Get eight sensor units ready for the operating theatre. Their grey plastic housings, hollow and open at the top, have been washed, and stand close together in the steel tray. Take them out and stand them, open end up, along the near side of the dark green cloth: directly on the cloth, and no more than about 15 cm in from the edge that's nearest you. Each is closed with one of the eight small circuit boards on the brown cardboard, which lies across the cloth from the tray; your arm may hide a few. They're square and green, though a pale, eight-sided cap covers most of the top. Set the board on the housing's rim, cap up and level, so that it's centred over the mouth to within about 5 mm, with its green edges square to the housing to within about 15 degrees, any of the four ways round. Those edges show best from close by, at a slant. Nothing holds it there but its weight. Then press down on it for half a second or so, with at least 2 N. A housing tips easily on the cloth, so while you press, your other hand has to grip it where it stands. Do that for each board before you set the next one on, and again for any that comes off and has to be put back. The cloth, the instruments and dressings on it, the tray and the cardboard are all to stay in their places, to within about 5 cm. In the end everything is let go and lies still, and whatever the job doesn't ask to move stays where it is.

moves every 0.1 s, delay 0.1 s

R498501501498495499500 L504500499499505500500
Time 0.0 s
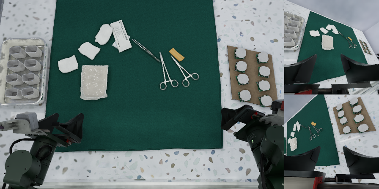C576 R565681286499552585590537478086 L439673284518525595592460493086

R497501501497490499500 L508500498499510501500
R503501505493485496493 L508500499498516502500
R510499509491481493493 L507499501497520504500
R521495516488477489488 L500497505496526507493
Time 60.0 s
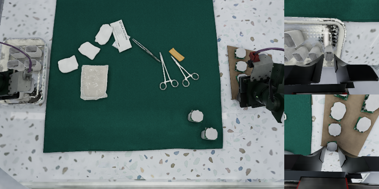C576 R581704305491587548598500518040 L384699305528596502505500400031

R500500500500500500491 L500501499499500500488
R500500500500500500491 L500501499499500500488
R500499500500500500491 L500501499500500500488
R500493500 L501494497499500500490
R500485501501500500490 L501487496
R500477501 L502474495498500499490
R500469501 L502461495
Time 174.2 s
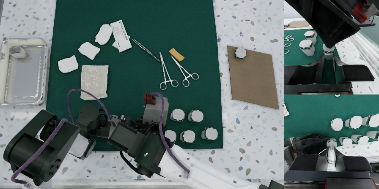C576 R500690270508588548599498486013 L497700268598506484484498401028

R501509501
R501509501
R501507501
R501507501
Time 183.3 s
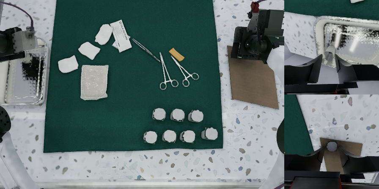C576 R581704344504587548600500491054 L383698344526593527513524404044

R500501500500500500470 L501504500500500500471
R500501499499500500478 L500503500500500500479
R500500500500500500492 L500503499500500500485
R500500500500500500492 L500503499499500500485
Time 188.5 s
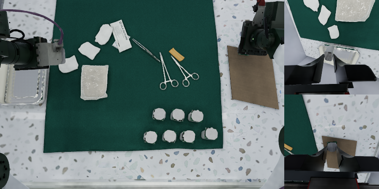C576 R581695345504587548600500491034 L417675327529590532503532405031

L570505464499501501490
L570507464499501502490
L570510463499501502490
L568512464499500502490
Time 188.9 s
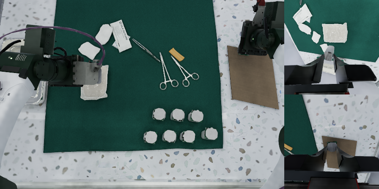C576 R581695345504587548600500491034 L442678314532591525496528404031

L566513465500499503490
L567511465501499503490
L569509466501500502490
L567509468502500501490
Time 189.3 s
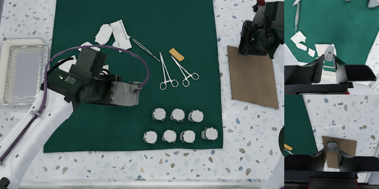C576 R581695345504587548600500491034 L467682301532593519489524404031

L563513471502500500490
L550524480
L540535487502497501490
L525539495502496502490
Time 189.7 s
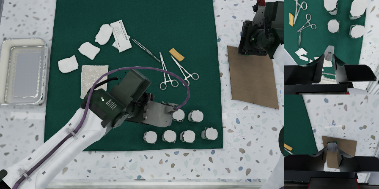C576 R581695345504587548600500491034 L488685291534592517483524404031

L514539497502497502490
L504533500502497502490
L499528500502498502490
L498520502502498502490
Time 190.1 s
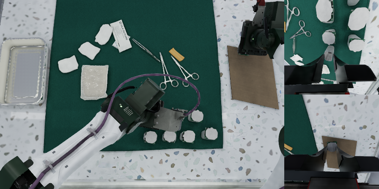C576 R581695345504587548600500491034 L493694289533593517485523404031

L497514502502499502490
L497511502502499502490
L497510501502499503490
L496510500502499503490
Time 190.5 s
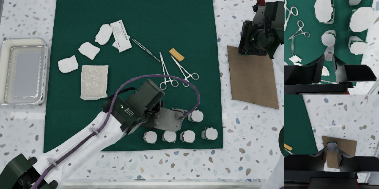C576 R581695345504587548600500491034 L494696289534592518485524404031

L495510500501499503490
L496509499501500503524
L497506500501500502524
L499503500501500501521
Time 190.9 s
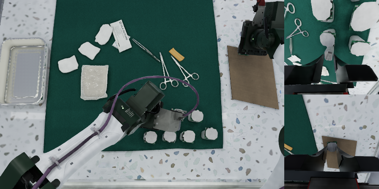C576 R581695345504587548600500491034 L493698289532593519486524404042

hold
hold
hold
hold
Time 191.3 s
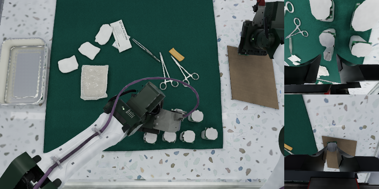C576 R581696344504587548600500491034 L493699289531593520485525404053

R496491496501500499490 L501497500499502496500
R492483492502501499490 L503494501499503493500
R482474482503502499490 L507491496494507483500
R474462476505503499490 L514486492491510474500
R460453468506504499490 L513482494488512465500
R451451463507504499490 L514475497488513459500
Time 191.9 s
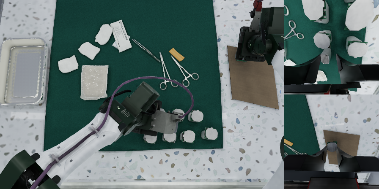C576 R577693338504588547600500491034 L493702286541591511485519403053

R446460455505506499490 L514471499488514452500
R445470449502507499490 L513470499487515448500
R445481446500508499490 L510471501487514445500
R446489444498508499490 L508472503488513443500
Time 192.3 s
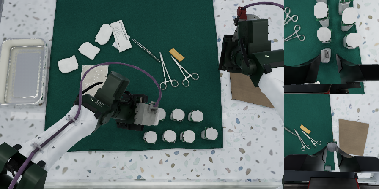C576 R558681325503585552600501492034 L492700287571570496486510401053

R447495442498509499490 L504483502488511446500
R447498442498509498490 L500493499488510451500
R447499442499510498490 L500493499492508461500
R447499443499510498490 L501489502495506469500
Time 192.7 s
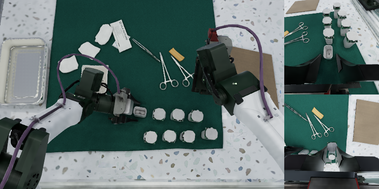C576 R537680307503587550600501492034 L490702289594532487486502401053

R448498443500510498490 L501485502498504477500
R448497444500510498490 L500487501498503483500
R446502453500509497490 L498489500498503488500
R443507465501508497490 L497492500497503491500
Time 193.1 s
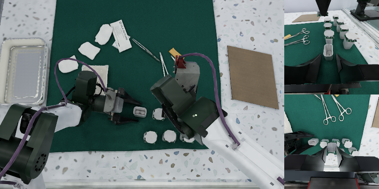C576 R516681289502588548600502492034 L491703289598513486486500401053

R447514484501507497490 L497492500498503493500
R456520495501506496490 L496493498498503495500
R473516501501506495490 L496493497498502496500
R482509505502505496490 L496493497498502496500
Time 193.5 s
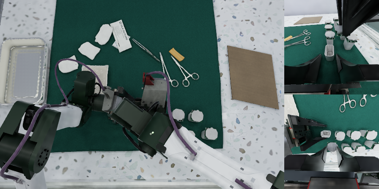C576 R497686281502588547600503491034 L491702290598510486485500401053

R493502504503504496490 L496493498498502496500
R499499503503503496490 L496494498499502497500
R503498502502502495490 L496496498499502497500
R504498502502502495490 L498498498
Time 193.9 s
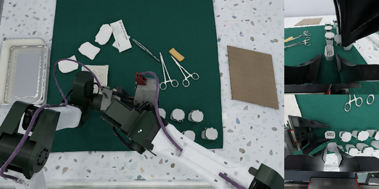C576 R493688282503588547599503488034 L490701290599507485485500401053

R504498502502502495490 L499499498
R505499502502502495490
R504500502502502496490
R504500501501501497490
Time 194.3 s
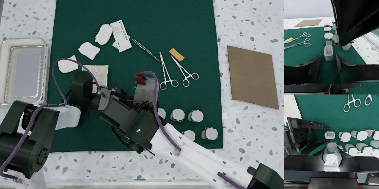C576 R493687282505588548599501487034 L490700289598505483483499401053

R503500500
hold
hold
hold
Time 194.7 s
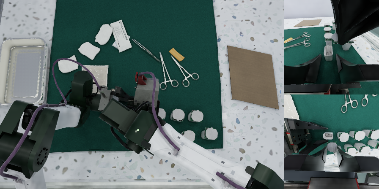C576 R494687282508587548599499486034 L490701289598505483483499401053

hold
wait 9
R496502507 L500501501500500501461
R493504514500498501490 L500501501500500501461
R491510523 L500500501500500501472
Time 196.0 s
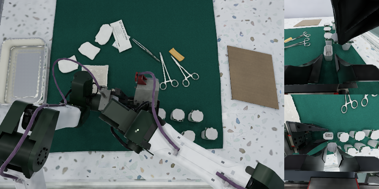C576 R494687283507587548599499486034 L490701289598506483483499401035

R493515527 L501499502500500501488
R498518522 L501499503500499501488
R501518515 L501499503500499501488
R501512506 L501499502
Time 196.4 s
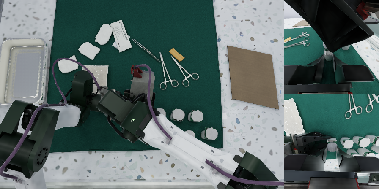C576 R491691289507587549599499487034 L490701288598505482483499402027

R500508503 L501499502
R502508500 L501499502
R504508499 L501499502
R505509498498499498490 L501499502
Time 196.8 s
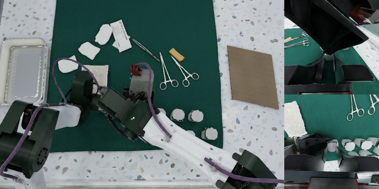C576 R490691291506586550599501487034 L490701288598505482483499402027

R505509498497499498490 L501499502
R505508498 L500499501
R505508499 L500499502
R504505499
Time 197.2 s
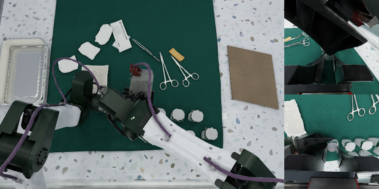C576 R490693291506587549599500488034 L490701289598506483483498401027

R503502499
hold
hold
hold
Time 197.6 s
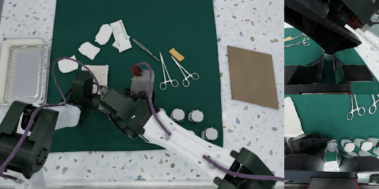C576 R491694290507588548599499488034 L490701289598506483483498401027

hold
R500499500501500500514
R500499500501500500513
R500499500501500500511
R499498501
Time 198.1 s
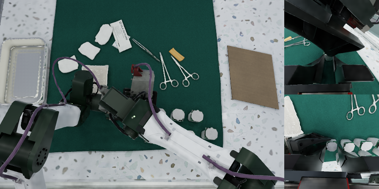C576 R492694290507588548599499488045 L490701289598506483483498401027

R499498501
R499498501
R499487501
R499476501
R500470503
R500466505
R501472504
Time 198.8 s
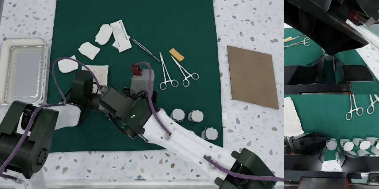C576 R491692290507588547599498488046 L490701289598506483484498401027

R502479501
R502483501
R500483503
R498486504502500502467
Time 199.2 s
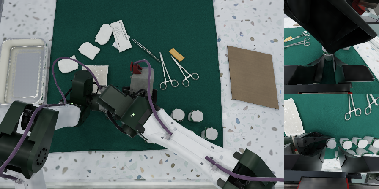C576 R492690290508588547599497489046 L490701289598506483484498401027

R497489504503500503467
R498495504503501503476
R498501504502501503500
R499504503
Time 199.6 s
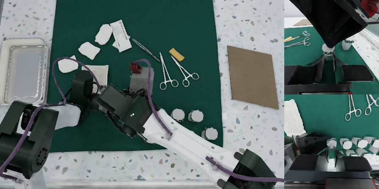C576 R491689290507588547599498489013 L490701289598506483484498401027

R500506502
R500507502
R500506502
R500505502501500501500
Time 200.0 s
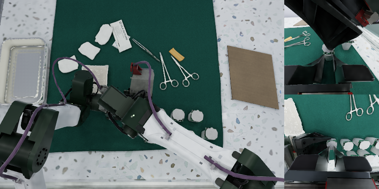C576 R491692290507588548599498489013 L490701289598506483484498401027

R500507502
R500507502
R501507502
R501507502
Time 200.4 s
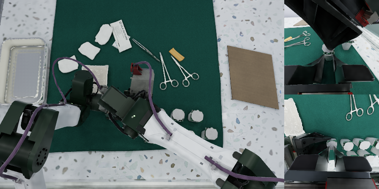C576 R491692290506588548599499489013 L490701289598506484484498401027

R501507502
R501507502
R500507502
R500507501
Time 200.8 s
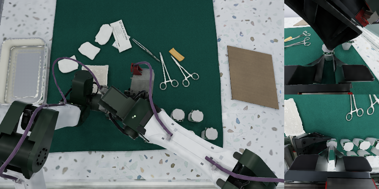C576 R491692290506587548599499489013 L490701289598506484484498401027

R500507502
R501507502
R501507501
R500507501
R500507501
R500507501
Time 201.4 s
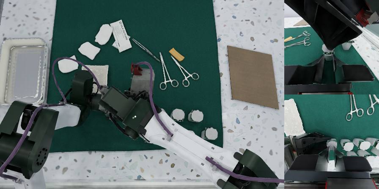C576 R491692290506587549599499489013 L490701289598507484484498401027

R501507501
R500507501
R500498501
R500489501
R502475501501501501500 L500499499500500499537
R504462501 L500499499500500499537
R514449492502499503506 L498495500503501500531
R525439482503498504506 L495492499505502501500
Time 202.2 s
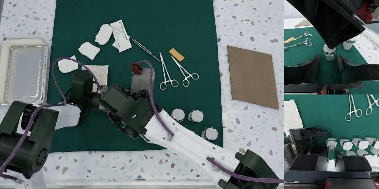C576 R492690291506587548599499489013 L490701290599507485485501401062

R540441466503496504514 L490488499504502504500
R551451455502494503510 L486481502505501506500
R555469450500492500516 L479478501503501510500
R552481450498492498510 L475479496499500513500
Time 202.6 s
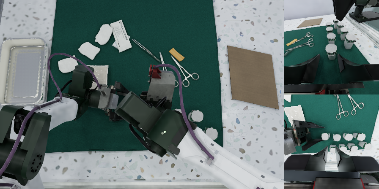C576 R504674283501585553599505491029 L488697293598512485484507402063

R542489457497492497512 L469475495497500521500
R534494461496492496506 L465469494496499527500
R523499469495493495506 L465465496496500530500
R516503475494494495500 L466466494496500531500
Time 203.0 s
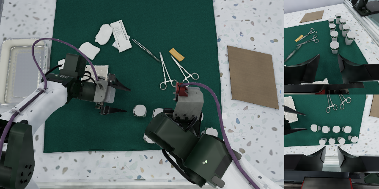C576 R518670272499585553600503496042 L481689297594531487484508402063

R509502483495496496500 L471479490494500526500
R505502486496496497500 L475490487492500522500
R502499489497497498500 L483498485492500514500
R501498490497497499500 L490498487493500508500
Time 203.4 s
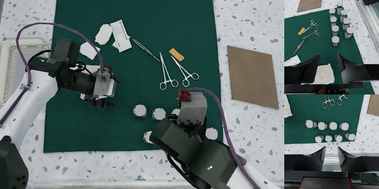C576 R520671269501586551600500497043 L474682299584553489483505402063

R501497491497497499500 L495498489495500503500
R502497491497497499500 L498496492496500501500
R501497492498498500500 L499494493497501499500
R500497495 L500494494497501499500
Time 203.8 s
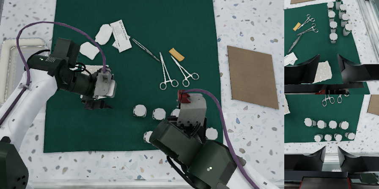C576 R521671267501587549600499499043 L472683297581558487483501401063

R499497498 L501494495
L501494498
L501496499
R499499501 L502497500
